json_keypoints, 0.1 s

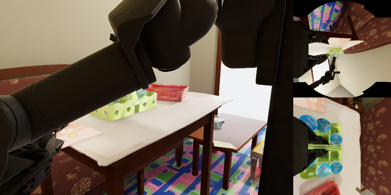R 449 123 108, 47 -1 -88, -3 -100 -1, 18. L 262 514 61, 66 -74 -11, -14 -27 95, 44. Camera -240 762 272, 63 -74 -23, -77 -64 -1
{"right": {"points": [392.2, 124.0, 213.2, 449.7, 141.4, 107.6, 448.4, 103.9, 107.4]}, "left": {"points": [183.2, 602.9, 74.4, 257.9, 505.2, 91.4, 266.6, 522.3, 30.2]}}

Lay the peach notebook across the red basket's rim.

{"right": {"points": [391.2, 123.2, 211.2, 447.8, 131.4, 105.3, 447.2, 111.4, 105.3]}, "left": {"points": [167.4, 595.4, 39.2, 257.5, 514.2, 65.3, 260.8, 522.2, 3.1]}}
